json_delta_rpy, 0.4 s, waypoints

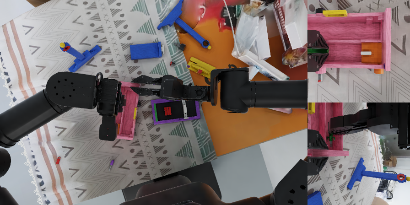R 346 -17 63, 37 78 -50, 91 -42 0, 15. L 310 67 37, 1 0 -100, 43 90 0, 9. Camera 271 -55 808, -1 -1 -100, -31 -95 1

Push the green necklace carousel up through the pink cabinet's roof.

{"right": {"position": {"x": 0.2, "y": 0.7, "z": -0.2}, "rotation": {"roll": -0.1, "pitch": 0.0, "yaw": 0.1}, "grip": 0.00}, "left": {"position": {"x": 3.1, "y": -1.8, "z": -0.8}, "rotation": {"roll": -0.1, "pitch": 0.2, "yaw": 0.1}, "grip": 0.00}}
